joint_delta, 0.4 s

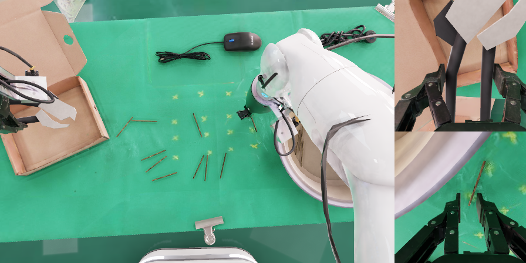R joints -75 86 72 28 -84 -63 -98, 453 -174 26, 2 -3 -100, -54 84 -3, 22. L joints -120 51 90 -55 95 86 -22, 430 372 177, 2 4 -100, -99 -12 -2, 64. Camera 252 -20 953, 16 0 -99, -2 -100 0

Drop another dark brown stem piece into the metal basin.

R476521515434514504444501 L500500500500500500500459
